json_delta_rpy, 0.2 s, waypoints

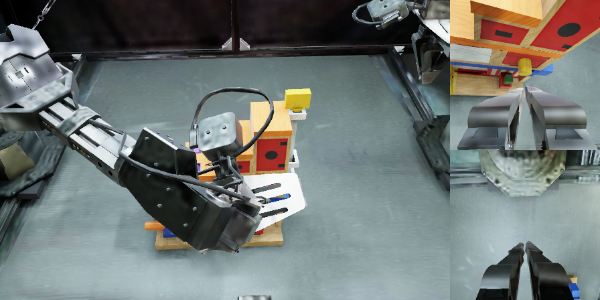R -2 -312 210, 0 0 -100, -100 2 0, 0. L -211 -27 136, 67 -27 -70, 0 -93 36, 0. Camera -562 8 586, 72 3 -70, 1 -100 -3

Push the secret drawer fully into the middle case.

{"right": {"position": {"x": 0.0, "y": -0.2, "z": 0.0}, "rotation": {"roll": 0.0, "pitch": 0.0, "yaw": 0.1}}, "left": {"position": {"x": 5.6, "y": -2.3, "z": -2.9}, "rotation": {"roll": 0.4, "pitch": 0.4, "yaw": -0.5}}}
